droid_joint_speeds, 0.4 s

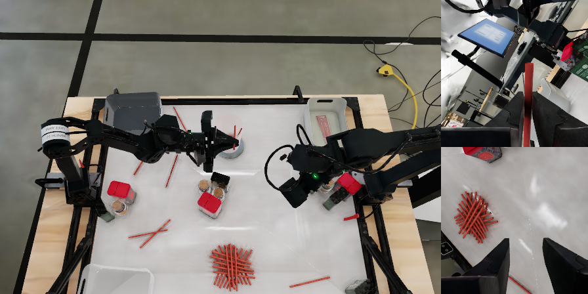R joints 7 73 69 -61 -5 59, -50 -172 214, -14 41 -90, 60 -69 -41, 25. L joints 18 103 44 59 19 60, 95 -22 222, -3 -100 2, -50 0 -86, 5. Camera -305 13 1049, 42 0 -91, 0 -100 -1

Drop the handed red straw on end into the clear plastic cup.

[0.49, 0.07, -0.11, -0.02, 0.11, -0.05, 0.67, 0.15, 0.06, -0.01, 0.11, 0.16, -0.42, 1.00]
